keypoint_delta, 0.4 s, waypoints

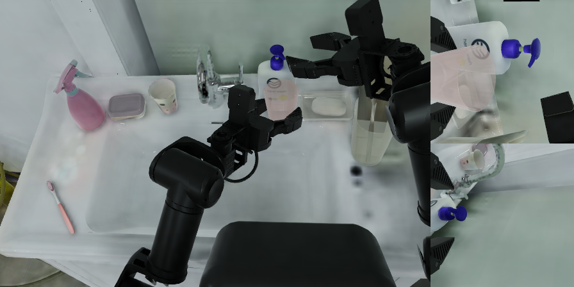R 99 630 603, -59 45 67, 75 0 66, 70. L 60 776 570, 51 47 72, 84 -10 -53, 70. Camera 879, -11 84 53, 99 13 0

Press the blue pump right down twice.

R500500500497500497504500503 L507493508483503509517500488
